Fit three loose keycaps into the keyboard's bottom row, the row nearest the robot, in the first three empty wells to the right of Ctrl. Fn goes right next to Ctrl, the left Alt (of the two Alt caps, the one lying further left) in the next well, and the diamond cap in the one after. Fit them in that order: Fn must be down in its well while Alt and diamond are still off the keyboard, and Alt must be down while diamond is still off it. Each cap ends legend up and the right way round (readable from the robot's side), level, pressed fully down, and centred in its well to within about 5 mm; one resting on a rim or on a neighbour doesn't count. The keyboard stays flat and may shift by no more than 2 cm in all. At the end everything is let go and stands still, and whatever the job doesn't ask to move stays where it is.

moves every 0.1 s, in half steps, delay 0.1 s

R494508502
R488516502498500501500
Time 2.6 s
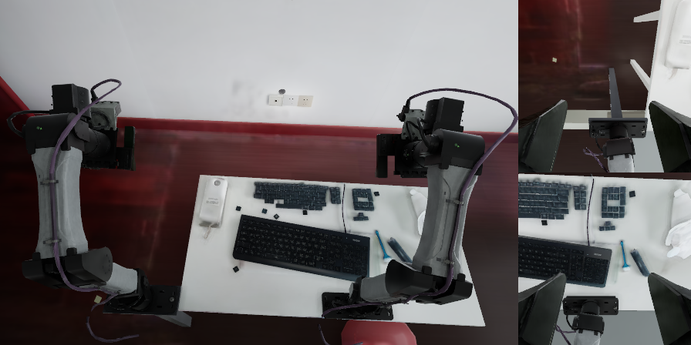C559 R590670353503587549600497499087 L414672359502590544600500495087

R472536506494500500460
R457548509492500501460
R448556510492502501460
R449558512494506500481
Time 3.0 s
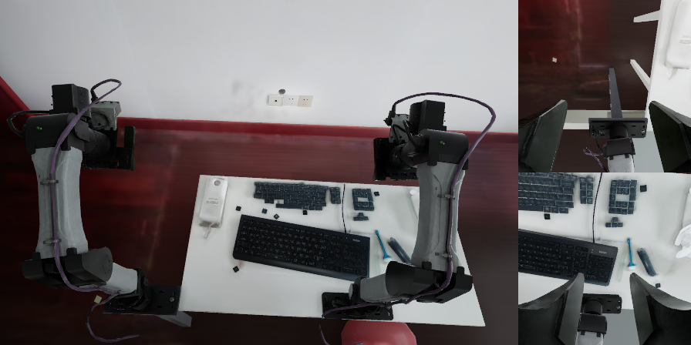C559 R584678354500591542600498504041 L414672359502590544600500495087

R452554513496510499490
R452554515496510501500
R453554517496510501500
R451560518494510500500
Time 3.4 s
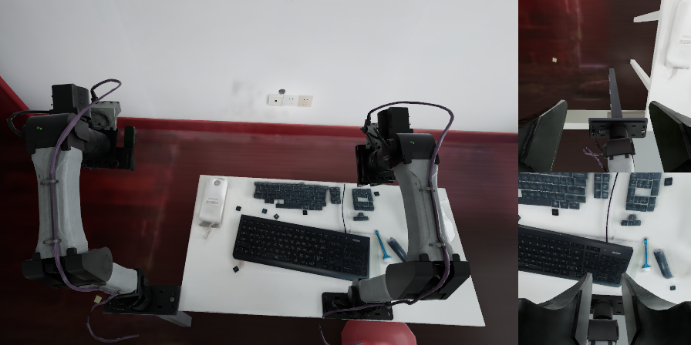C559 R575688355499593536600499504031 L414672359502590544600500495087

R465544515496510499500
R466550517494510500500
R463558515491510499500
R452572515487508500500
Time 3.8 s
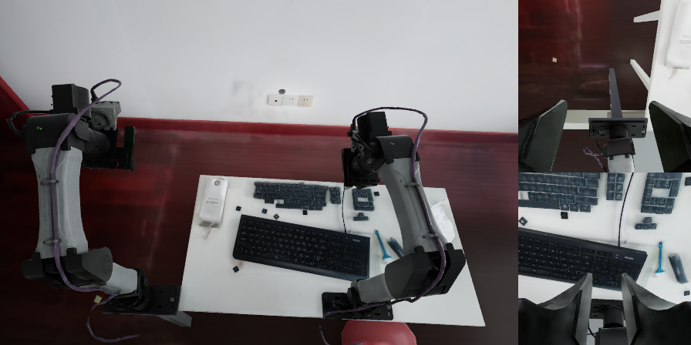C559 R568696357499594533600500503031 L414672359502590544600500495087

R464556511489506500500
R464556513491508499500
R460558514491508499500
R449572512487506500500
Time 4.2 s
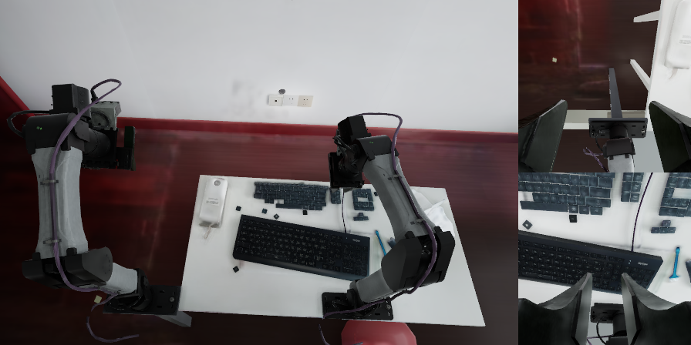C559 R562705359498596528600501503031 L414672359502590544600500495087

R462560507489506500500
R466560506489508500500
R463562509489508500500
R456572507485506499500
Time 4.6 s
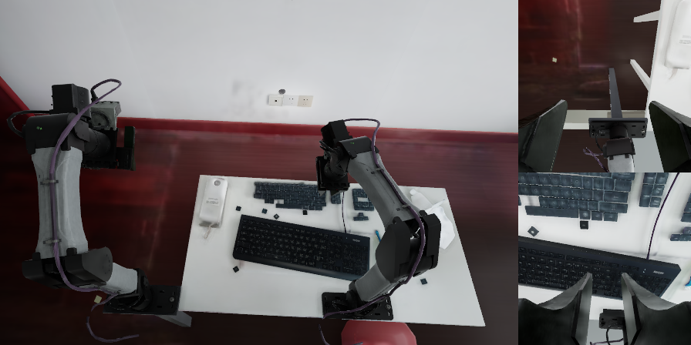C559 R555714361498597523600502502031 L414672359502590544600500495087

R457584505483504500500
R462578501483506500500
R468568499485506501500
R473552497488504502500
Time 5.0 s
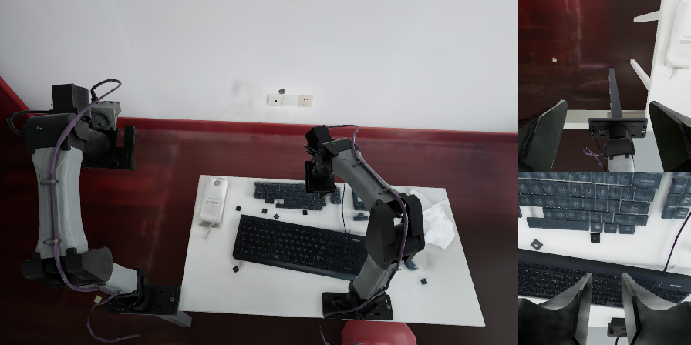C559 R549725363499599515600501502031 L414672359502590544600500495087

R479544495488504502500
R482540492488504502500
R483538489488504502500
R483534487488502502500
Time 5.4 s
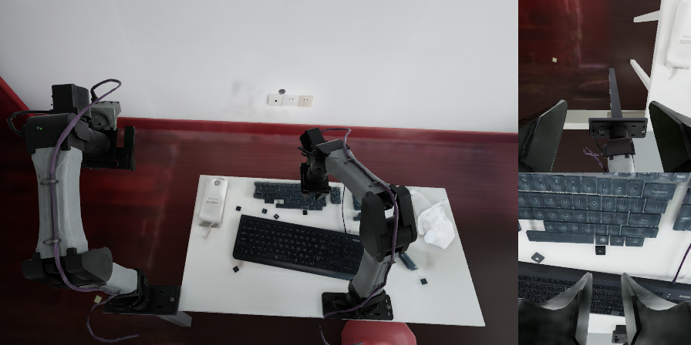C559 R548731364499599514600500501031 L414672359502590544600500495087

R484532485488502502500
R485528482488502502500
R487528481486502503500
R486528479486502503500
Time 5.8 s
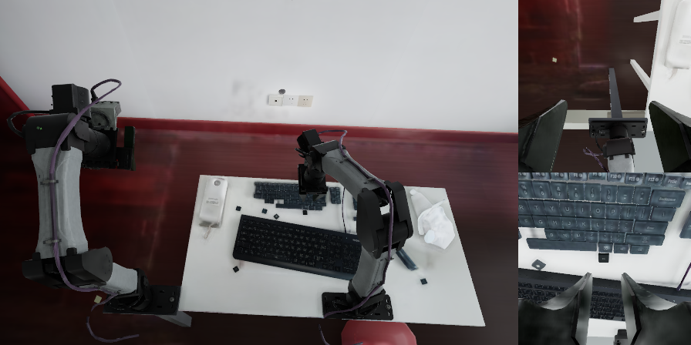C559 R547733365499599513600501501031 L414672359502590544600500495087

R486528479486502503500
R489524481488502502500
R489518481488502502500
R490514478490502501500
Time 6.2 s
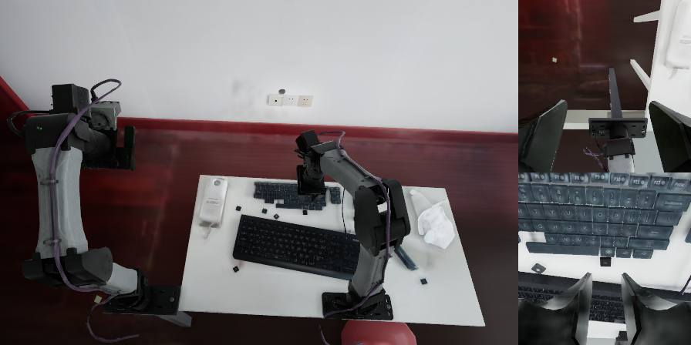C559 R546735365499599512600501501031 L414672359502590544600500495087

R490514478490502501500
R490514478490502501500
R492514477490502501500
R495512480490502501500
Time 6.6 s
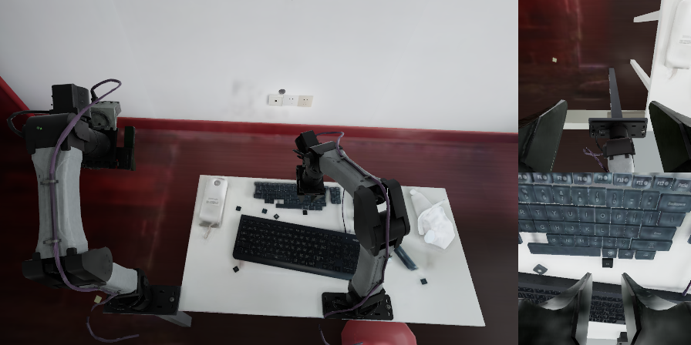C559 R545736365498599511600502500031 L414672359502590544600500495087

R497508486492502501500
R500504489
R501500491
R504498492
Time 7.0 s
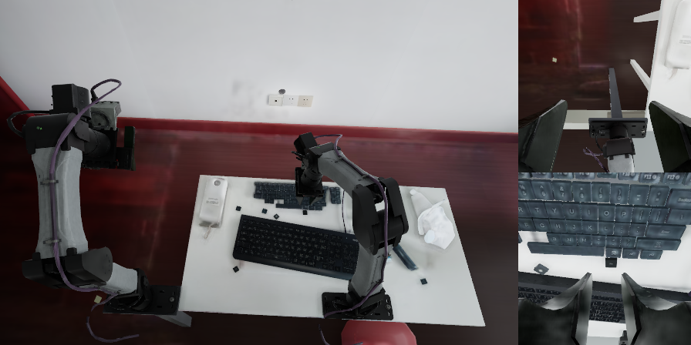C559 R545737364497600509600503499031 L414672359502590544600500495087

R504498492
R504498492
R502498495
R502498495
hold
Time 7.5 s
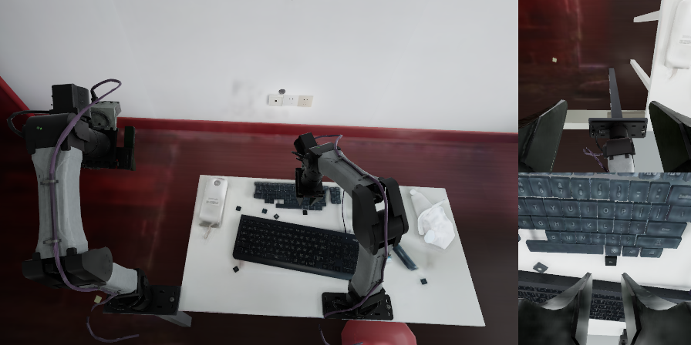C559 R545737363498600507600502499031 L414672359502590544600500495087

hold
hold
hold
R498500501503498501494
R497504497505496502494
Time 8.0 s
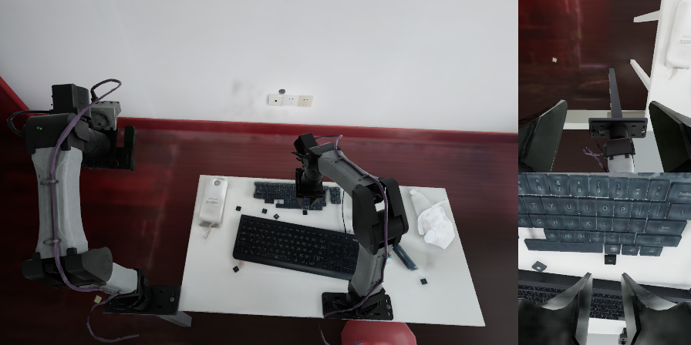C559 R545737362498600507600502499029 L414672359502590544600500495087

R497510497504496501500
R495510504504496501500
R495510515505498502500
R495516517504498501500
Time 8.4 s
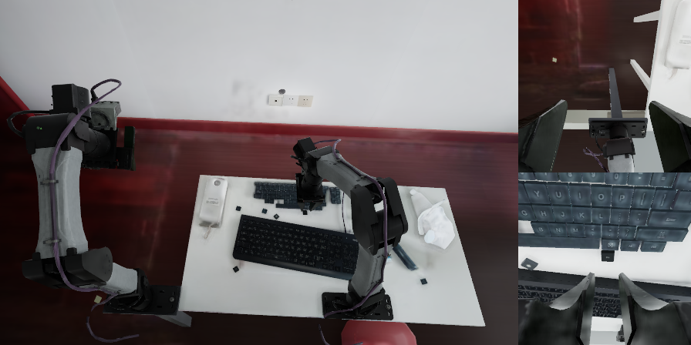C559 R546740359499600503600501500025 L414672359502590544600500495087

R495516517
R497522514502498499500
R498524513500498500500
R498526511
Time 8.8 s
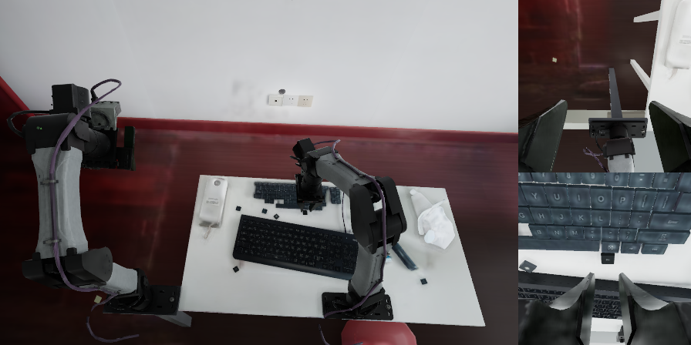C559 R546742359500600501600500500025 L414672359502590544600500495087

R498526511500498500500
R498524511500498500500
R498522513
R498518513
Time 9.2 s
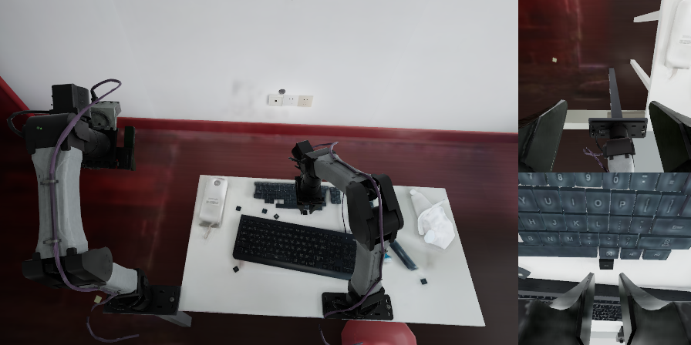C559 R546744358501600498600499500025 L414672359502590544600500495087

R497514516504498501500
R497512516
R497512514
R497510516
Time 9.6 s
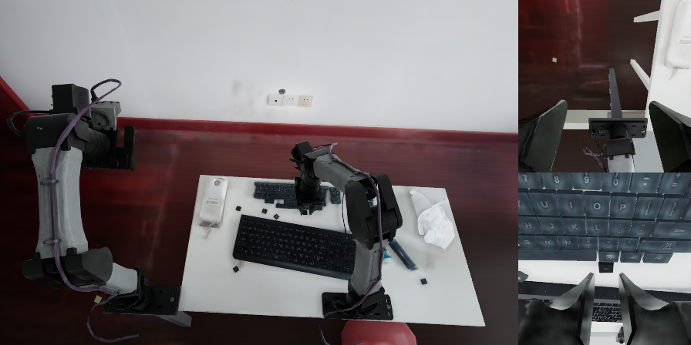C559 R546745358501600498600499500025 L414672359502590544600500495087

R497510516
R498508513
R500504511
R501500508
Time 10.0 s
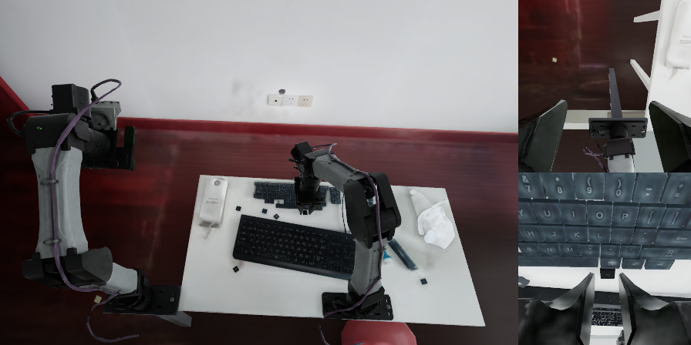C559 R546746359501600499600499500025 L414672359502590544600500495087

R501500504
hold
hold
hold
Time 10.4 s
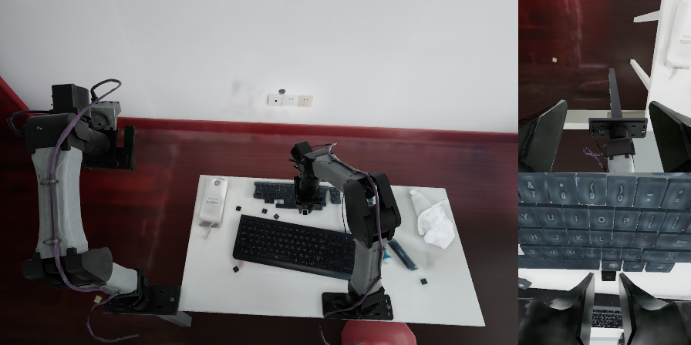C559 R545746360501600500600499500025 L414672359502590544600500495087

hold
R500500500500500500484
R500500500500500500484
R500500500500500500491
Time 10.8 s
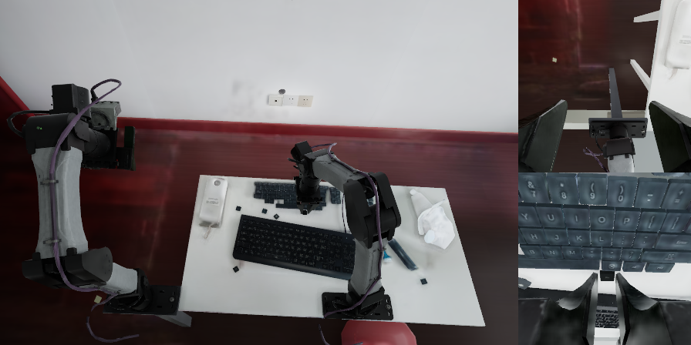C559 R545746360501600500600499501014 L414672359502590544600500495087

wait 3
R500492500498502501505
R500488500
R500470500497504503500
R499454498498504505500
R488434491496506508500
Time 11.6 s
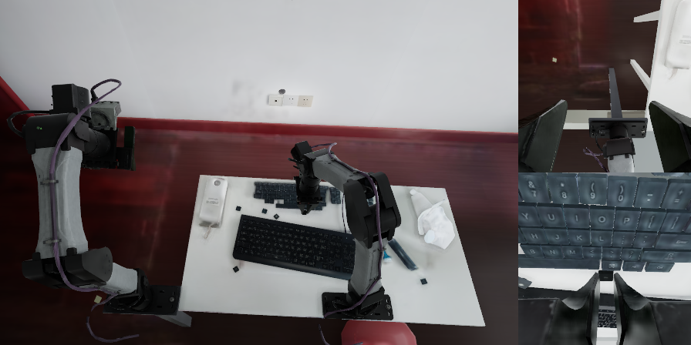C559 R545745360501600500600499501014 L414672359502590544600500495087

R478418480495508510500
R458412466495510515500
R441410453497514516500
R445426458498512513500
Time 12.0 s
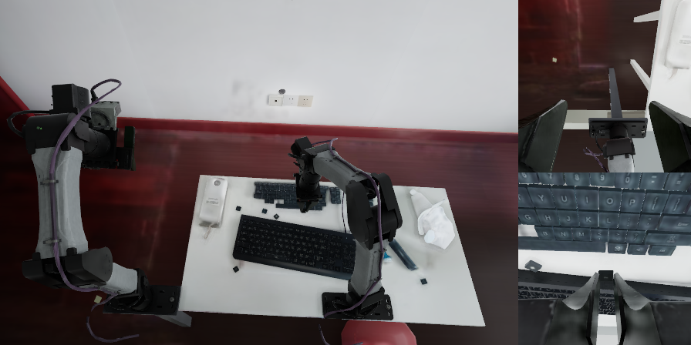C559 R542739357497600497600503499014 L414672359502590544600500495087

R436442453497512514500
R433454450496514512500
R430458446496516512500
R425462438496516512500
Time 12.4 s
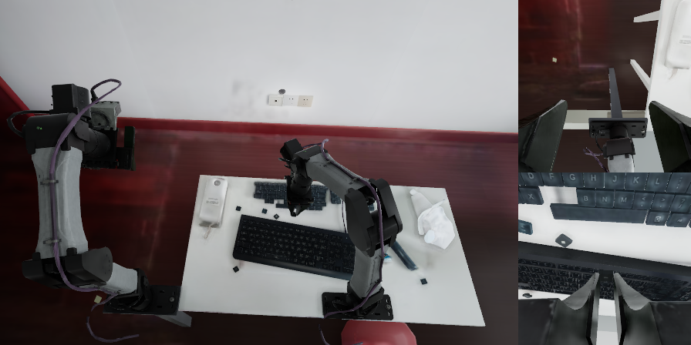C559 R531735352493600496600507498014 L414672359502590544600500495087

R426470435496516512500
R424478436496518512500
R444478456498516513500
R440478464501518515500
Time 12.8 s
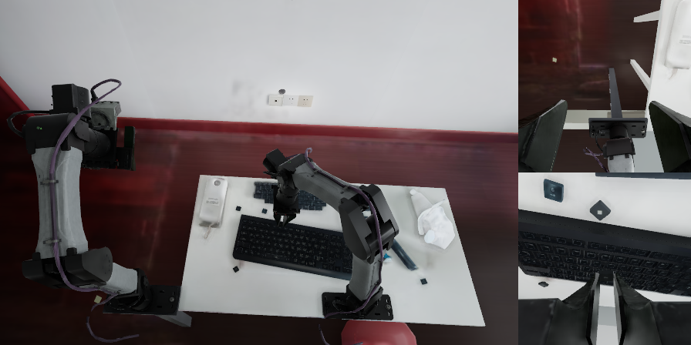C559 R521736342491599493600508496015 L414672359502590544600500495087

R432476463502518516500
R419478457502516516500
R432476463502512516500
R434480464502516516500
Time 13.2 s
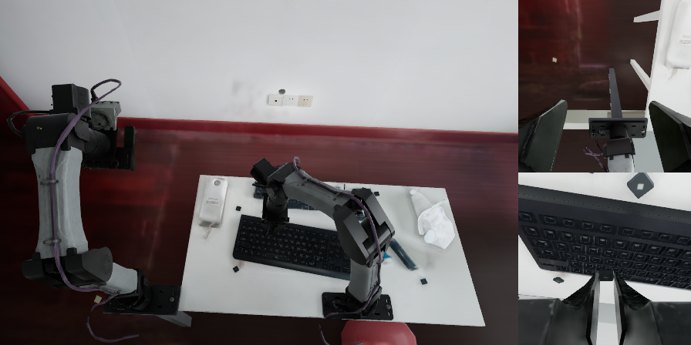C559 R512736335488599493599511494015 L414672359502590544600500495087

R437486465499518515500
R434488464499518515500
R443484472501514515500
R453492476498514513500
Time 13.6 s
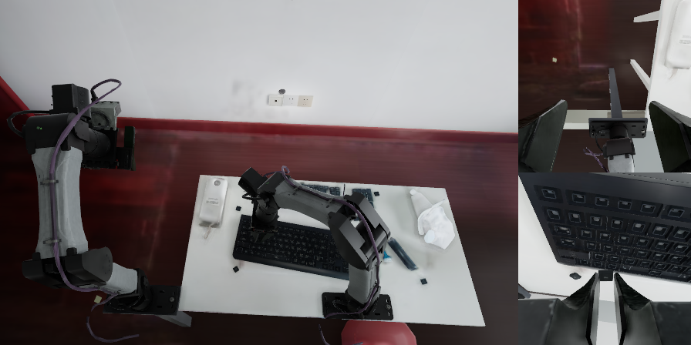C559 R504737330484599493598515491015 L414672359502590544600500495087

R462498482498514511500
R463500479497512510500
R465502479497510510500
R471502483496508508500
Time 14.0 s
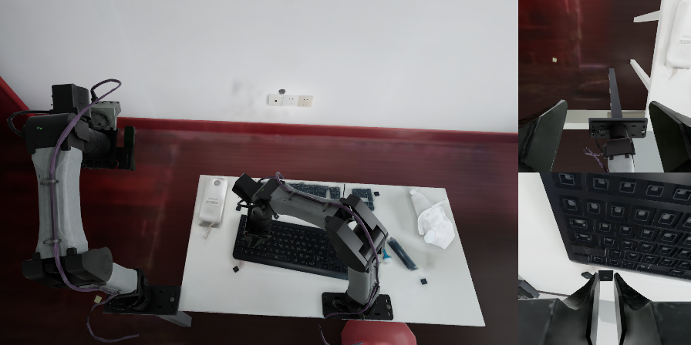C559 R499738327481598494598518488015 L414672359502590544600500495087

R480506486496508506500
R483510489495508504500
R485514486494508502500
R486516486492508503500
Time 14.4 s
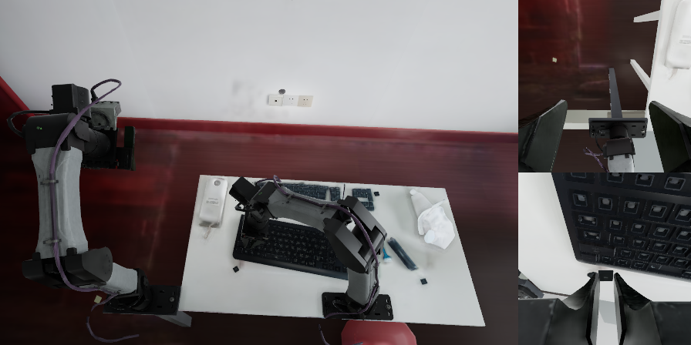C559 R498739327481598494597518487015 L414672359502590544600500495087

R489514487494508502500
R492512488494506502500
R490508491494506502500
R491504493494506502500
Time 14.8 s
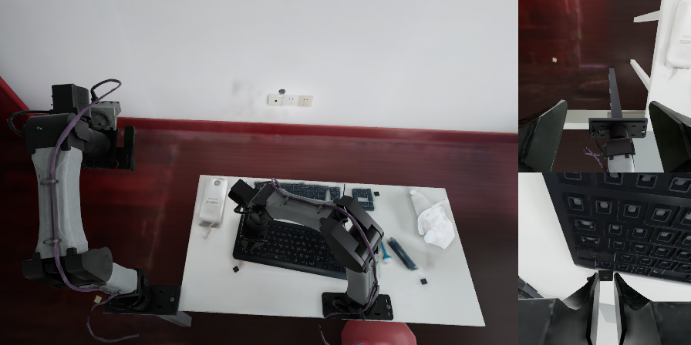C559 R497741326481598494597518486015 L414672359502590544600500495087

R493502492494506502500
R491498493495506504500
R491498493497506503500
R491498493497504503500
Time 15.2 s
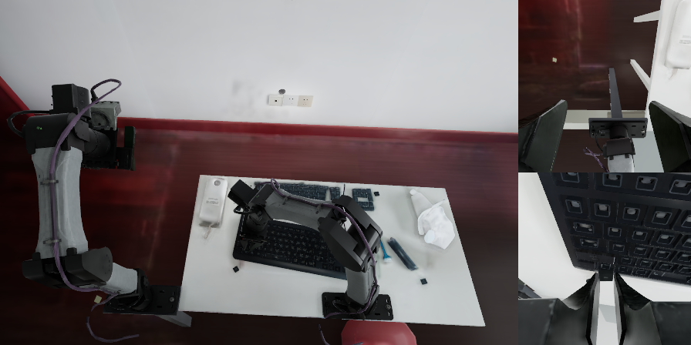C559 R497742326481598493597518485015 L414672359502590544600500495087

R493498492
R495498493
R499498496
hold
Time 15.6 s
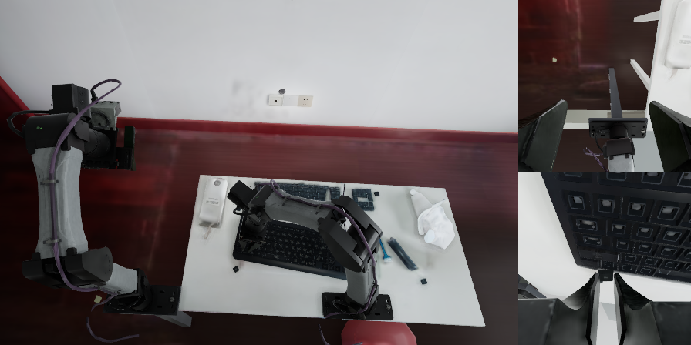C559 R496742325480598492597518483015 L414672359502590544600500495087

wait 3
R501502502499502498500
R503504501
R502508499499504496500
R504512501498502494500
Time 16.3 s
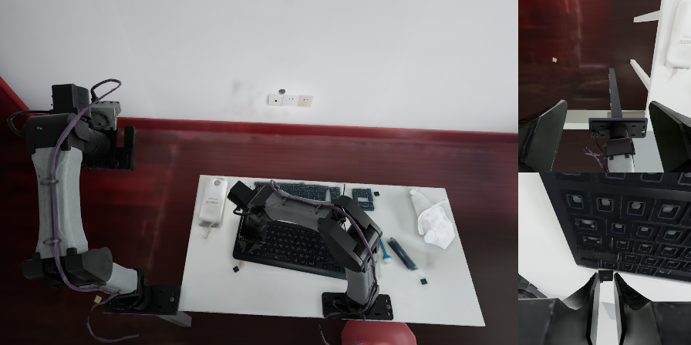C559 R496742325480598492597518482015 L414672359502590544600500495087

R504512501
R504512501
R503508501
R503506501
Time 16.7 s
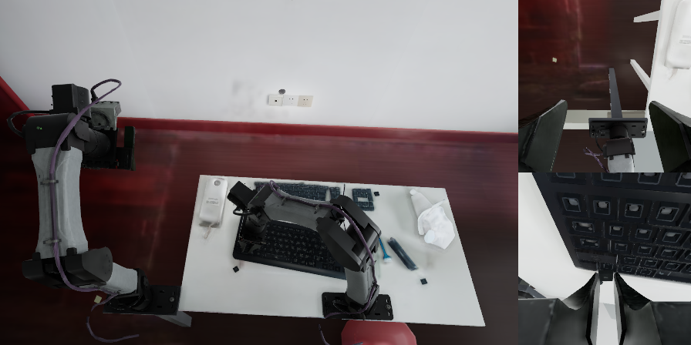C559 R496743325481598491597517482015 L414672359502590544600500495087

R503504501
hold
hold
hold
